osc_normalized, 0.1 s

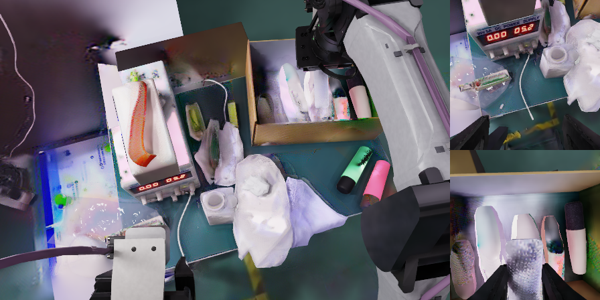R 531 -141 167, 39 -10 -91, 5 -99 13, 26. L 149 97 223, 62 6 -78, 9 -100 -1, 56. Camera 149 -4 660, 36 6 -93, 7 -100 -3

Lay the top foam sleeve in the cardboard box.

[0.014, -0.081, -0.011, -0.030, 0.009, 0.000, 0.48, 0.000, 0.000, 0.000, 0.000, 0.000, 0.000, -0.26]
